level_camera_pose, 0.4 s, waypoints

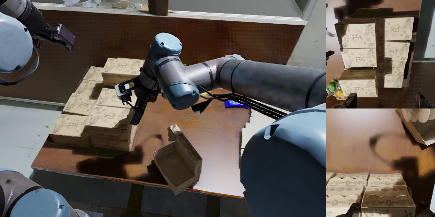R -105 596 513, -37 93 5, -13 0 -99, 88. L -301 343 541, 7 87 49, -99 -1 16, 88. Camera 764, -1 74 67, 100 1 0
R474649378463593505487500401088 L425586385507587549401499516088

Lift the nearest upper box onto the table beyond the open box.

L427605388506594533423484561088
